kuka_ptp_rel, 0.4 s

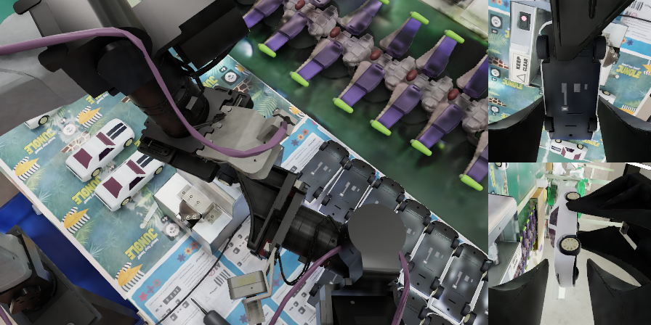R joints 42 115 73 40 -63 -99, 307 148 230, -26 96 -2, -12 -1 99, 40. L joints -18 92 102 -83 14 57, 293 207 243, 20 -31 -93, -96 -25 -12, 52. Camera 150 -3 758, 29 27 -92, 68 -74 0

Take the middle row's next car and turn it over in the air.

R: PTP_REL {A1 0.00, A2 0.21, A3 0.27, A4 -0.71, A5 -0.07, A6 0.38}
R: GRIP(4.0)
L: PTP_REL {A1 0.01, A2 0.01, A3 0.12, A4 -0.03, A5 -0.10, A6 0.01}
L: GRIP(36.8)
